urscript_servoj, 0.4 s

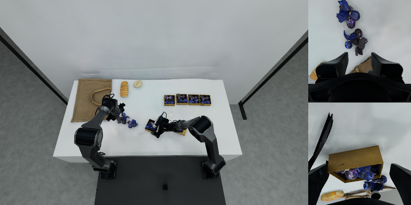R joints 34 123 -49 -49 -23 36, 281 14 39, 26 59 -77, -84 52 12, 99. L joints -9 99 -62 5 51 -59, 327 271 159, 13 3 -99, -74 67 -8, 47. Camera -116 29 1141, 48 0 -88, 0 -100 0
servoj([0.6001, 2.1520, -0.8589, -0.8623, -0.3939, 0.6345]) # right
rq_move(3) # right
servoj([-0.1492, 1.7199, -1.0826, 0.0935, 0.8983, -1.0329]) # left
rq_move(134) # left

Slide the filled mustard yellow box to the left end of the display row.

servoj([0.7662, 2.0893, -0.9807, -0.7656, -0.0161, 0.9700]) # right
rq_move(1) # right
servoj([-0.1457, 1.7218, -1.0730, 0.0966, 0.8846, -1.0314]) # left
rq_move(131) # left
